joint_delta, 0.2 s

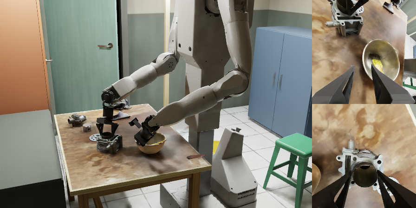R joints -18 4 15 55 49 -43 49, 600 -24 89, 16 20 -97, 77 -64 0, 64. L joints 8 30 -31 -70 2 19 61, 467 157 104, -1 -69 -72, -88 -34 34, 44. Torso joints -100. Base. Camera 1048 1622 883, -39 -86 -34, -91 41 0

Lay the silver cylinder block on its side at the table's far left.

R499502498495499503494497 L500500500500500500500501 B500500500
